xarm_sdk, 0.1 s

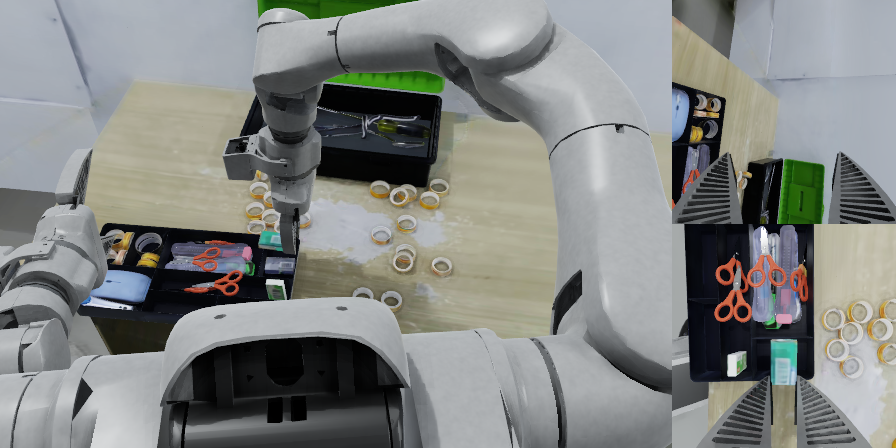R 507 10 84, 1 4 -100, 98 -19 0, 27. L 440 266 277, 93 3 -36, 36 2 93, 119. Camera -169 -13 903, 65 -5 -76, -8 -100 0
right.set_servo_cartesian([507.0, 9.7, 83.9, 180.0, -2.2, 78.9])
right.set_gripper_position(189)
left.set_servo_cartesian([440.4, 266.2, 277.3, 110.8, 0.5, 92.1])
left.set_gripper_position(842)

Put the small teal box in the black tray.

right.set_servo_cartesian([506.8, 9.5, 75.4, 180.0, -2.2, 79.0])
right.set_gripper_position(167)
